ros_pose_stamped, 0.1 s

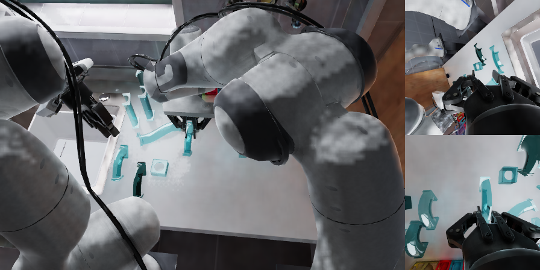R 432 134 255, -27 2 -96, 1 100 2, 23. L 357 343 356, -37 -56 -74, 32 67 -67, 55. Camera -106 -12 1117, 53 11 -84, 10 -99 -6
right_pose: {position: {x: 0.4320, y: 0.1336, z: 0.2555}, orientation: {x: -0.002, y: -0.990, z: -0.010, w: 0.139}}
right_gripper: {position: 0.0227}
left_pose: {position: {x: 0.3574, y: 0.3429, z: 0.3556}, orientation: {x: -0.220, y: -0.907, z: 0.338, w: 0.120}}
left_gripper: {position: 0.0546}

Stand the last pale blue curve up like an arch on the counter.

right_pose: {position: {x: 0.4328, y: 0.1372, z: 0.2495}, orientation: {x: 0.006, y: -0.990, z: -0.010, w: 0.143}}
right_gripper: {position: 0.0004}
left_pose: {position: {x: 0.3584, y: 0.3443, z: 0.3583}, orientation: {x: -0.225, y: -0.905, z: 0.339, w: 0.123}}
left_gripper: {position: 0.0550}
